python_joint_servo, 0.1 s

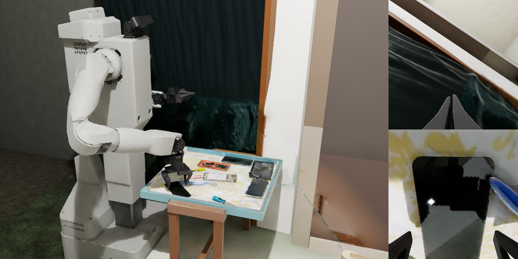R joints -42 -58 79 114 32 -13 73, 397 -199 25, 0 -1 -100, 70 71 -1, 86. L joints -57 2 9 -148 -50 -10 -10, 303 261 344, 97 0 26, 22 -52 -83, 3. Camera 1020 -1649 877, -33 88 -34, 94 35 0
right.servo_j([-0.738, -1.017, 1.376, 1.990, 0.562, -0.224, 1.278])
right.gripper.move(0.086)
left.servo_j([-0.995, 0.040, 0.160, -2.584, -0.876, -0.166, -0.177])
left.gripper.move(0.003)

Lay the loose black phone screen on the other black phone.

right.servo_j([-0.732, -1.011, 1.381, 1.978, 0.568, -0.223, 1.268])
right.gripper.move(0.088)
